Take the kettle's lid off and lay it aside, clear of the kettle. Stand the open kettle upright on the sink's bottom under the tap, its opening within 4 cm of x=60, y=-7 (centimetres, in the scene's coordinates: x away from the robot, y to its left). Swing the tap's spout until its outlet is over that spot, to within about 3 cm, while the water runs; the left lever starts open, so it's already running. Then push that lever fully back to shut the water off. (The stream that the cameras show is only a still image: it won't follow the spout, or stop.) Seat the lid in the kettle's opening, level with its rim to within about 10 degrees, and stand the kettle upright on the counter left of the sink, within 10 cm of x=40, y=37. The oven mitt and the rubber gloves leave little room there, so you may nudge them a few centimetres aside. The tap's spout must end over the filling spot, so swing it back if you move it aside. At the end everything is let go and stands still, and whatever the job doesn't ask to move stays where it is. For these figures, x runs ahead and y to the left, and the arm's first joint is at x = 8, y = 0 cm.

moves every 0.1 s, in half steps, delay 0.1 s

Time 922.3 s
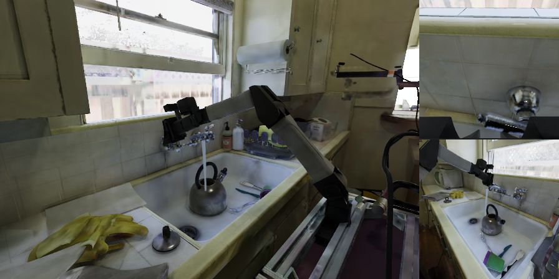C514 R453560470424538552557502582045

R551502455497500494500
R543518452493498489500
R539540451490496484500
R533556454488496482500
R531562454487494480500
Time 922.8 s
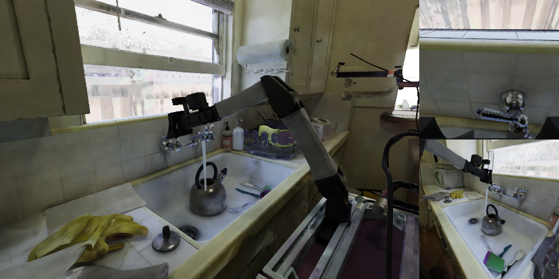C514 R459552468423530556559501581044

R528560456485494480500
R531554452485494480500
R531548452487494480500
R531548450487494480500
R529550454487496480500
